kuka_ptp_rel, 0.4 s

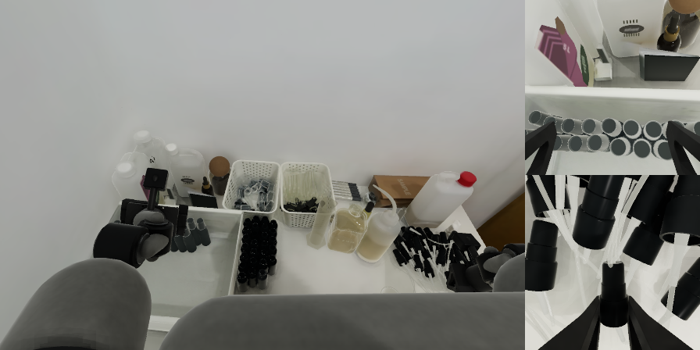R joints 33 51 26 -112 38 67 -11, 309 -451 15, 20 -2 -98, -9 -100 1, 21. L joints 35 32 17 -149 23 60 9, 433 294 176, 74 15 -66, 1 -98 -21, 89. Torso joints 709. Base. Camera 63 57 696, 69 -2 -73, -1 -100 1

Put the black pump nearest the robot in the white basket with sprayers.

R: PTP_REL {A1 8.65, A2 2.29, A3 11.87, A4 -9.70, A5 2.32, A6 -1.54, A7 -4.09}
R: GRIP(18.2)
